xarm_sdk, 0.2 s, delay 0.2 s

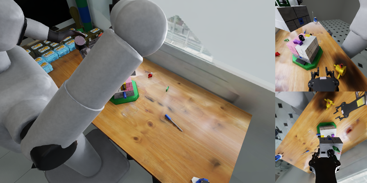R 404 -29 248, -1 0 -100, 65 76 -1, 31. L 341 156 60, -14 -76 -64, -98 18 1, 29. Camera 49 -447 735, 45 43 -78, 69 -73 0
right.set_servo_cartesian([403.5, -29.4, 248.2, -179.6, -0.7, 139.8])
right.set_gripper_position(371)
left.set_servo_cartesian([341.4, 156.1, 59.8, 179.2, -50.3, -99.8])
left.set_gripper_position(347)

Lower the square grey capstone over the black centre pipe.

right.set_servo_cartesian([395.0, -3.5, 239.2, -180.3, -0.6, 145.8])
right.set_gripper_position(0)
left.set_gripper_position(349)
